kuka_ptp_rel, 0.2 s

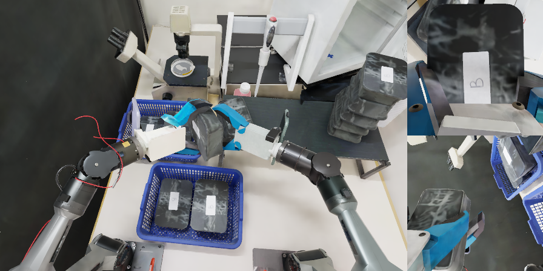R joints 11 65 -52 82 45 155, 304 3 356, 51 83 -21, -38 0 -93, 93. L joints -14 58 -58 -53 38 86, 293 32 363, 66 -71 -27, 38 1 92, 126. Camera -81 7 915, 53 3 -85, 6 -100 0

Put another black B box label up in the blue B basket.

R: GRIP(79.2)
L: PTP_REL {A1 0.18, A2 0.15, A3 0.35, A4 -0.77, A5 -0.18, A6 0.95}
L: GRIP(127.0)
